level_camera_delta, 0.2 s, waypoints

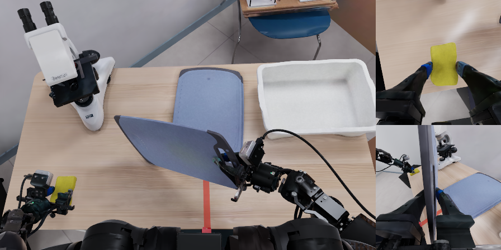R 32 740 231, -86 27 43, 49 19 85, 7. L -433 904 191, 10 81 58, 99 0 -17, 51. Camera 994, -5 91 40, 100 6 0

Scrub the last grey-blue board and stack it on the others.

R497514486481502505493 L517493517500500500459
